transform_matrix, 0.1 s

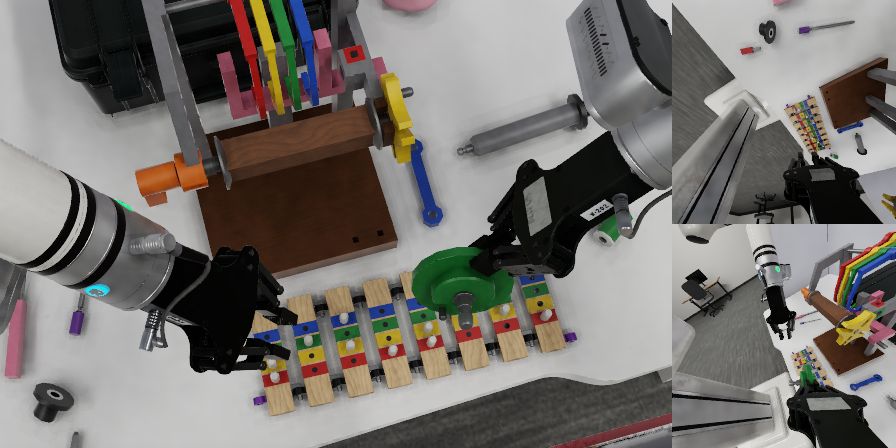R 274 -92 195, -9 66 -75, 90 -27 -34, 8. L 266 73 171, -26 -50 -83, 89 -45 0, 22. Camera 110 69 822, 32 -9 -94, -27 -96 0
right matrix: 0.428 0.900 -0.089 0.274 0.702 -0.268 0.660 -0.092 0.570 -0.345 -0.746 0.195; gripper: 0.008
left matrix: 0.374 0.891 -0.258 0.266 0.737 -0.454 -0.501 0.073 -0.563 -0.003 -0.826 0.171; gripper: 0.022

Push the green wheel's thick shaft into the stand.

right matrix: 0.478 0.875 -0.075 0.283 0.707 -0.333 0.624 -0.102 0.521 -0.352 -0.778 0.199; gripper: 0.000
left matrix: 0.456 0.852 -0.256 0.266 0.713 -0.522 -0.467 0.085 -0.532 0.030 -0.846 0.164
